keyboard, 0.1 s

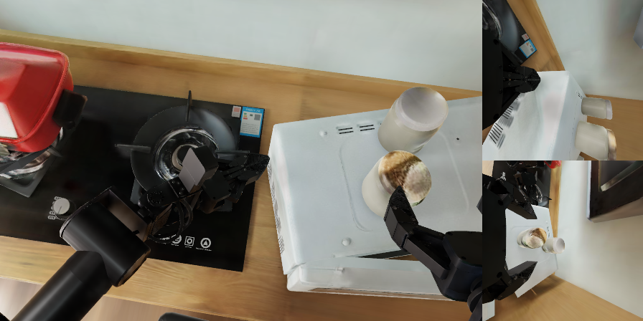R 255 505 159, 5 60 80, 100 1 -7, 103. L 42 754 294, 76 40 51, 55 0 -83, 0. Camera 890, 0 93 37, 100 0 0

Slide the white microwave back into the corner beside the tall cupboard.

L> d2 r1 s1
